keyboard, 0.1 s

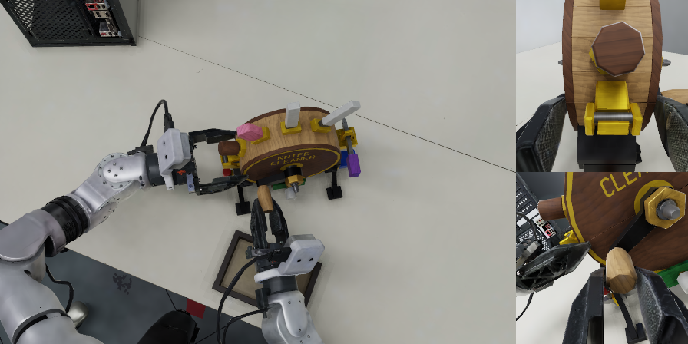R 10 831 212, -18 1 98, 85 51 15, 19. L -32 813 284, 98 2 17, 17 0 -98, 62. Camera 942, 0 95 30, 100 0 0

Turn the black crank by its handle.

R> x19 L> x41
